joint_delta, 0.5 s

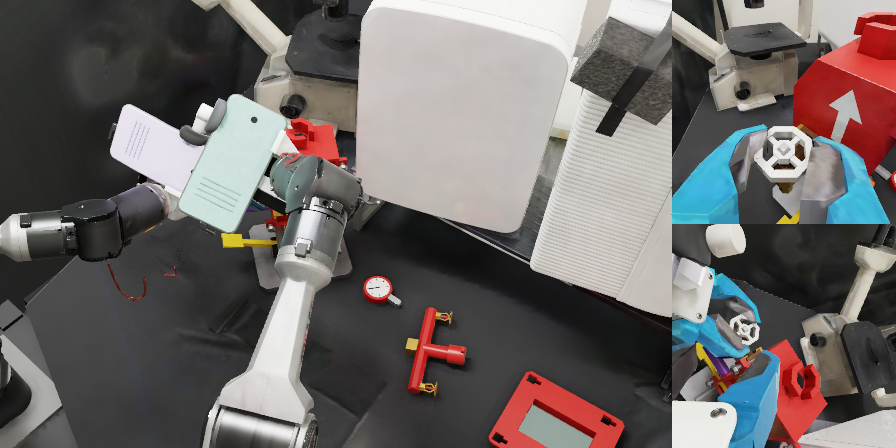R joints 22 89 -98 38 63 45, 380 19 311, 43 70 -57, 80 0 60, 58. L joints -43 83 -67 61 47 62, 431 104 213, 91 -1 -41, -2 -100 -1, 37. Camera -191 -482 1119, 53 34 -78, 54 -84 0

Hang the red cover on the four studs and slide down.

R431467564518533434499 L499500497488503507513
